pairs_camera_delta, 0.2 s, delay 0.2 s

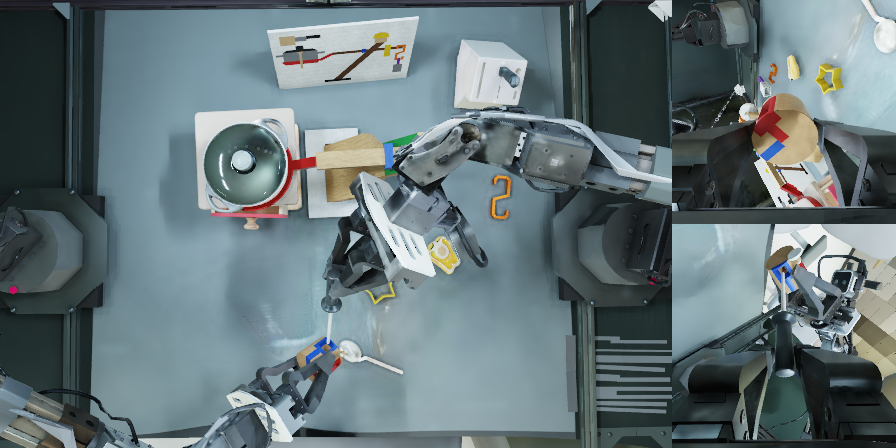R -2 66 563, -54 70 46, 22 65 -73, 15. L -23 178 650, 71 -43 55, -53 19 83, 44. Camera 848, 1 -5 -100

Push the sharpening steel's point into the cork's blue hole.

R: position x=-2 y=+10 z=+15 rotation rx=+0.0 ry=+0.6 rz=-0.2 grip=-15 | L: position x=+0 y=+0 z=+0 rotation rx=+0.0 ry=-0.1 rz=+0.0 grip=-44
